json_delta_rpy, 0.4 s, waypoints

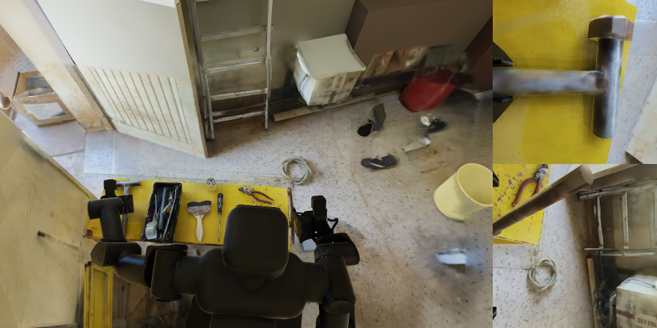R 352 -227 242, 79 13 -60, 16 -99 0, 105. L 393 661 19, 42 7 -90, 21 -98 2, 30. Camera -122 15 1332, 53 2 -85, 6 -100 1

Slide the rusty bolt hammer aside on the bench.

{"left": {"position": {"x": -1.0, "y": -0.3, "z": 3.1}, "rotation": {"roll": 0.0, "pitch": 2.0, "yaw": -0.1}, "grip": 0.00}}
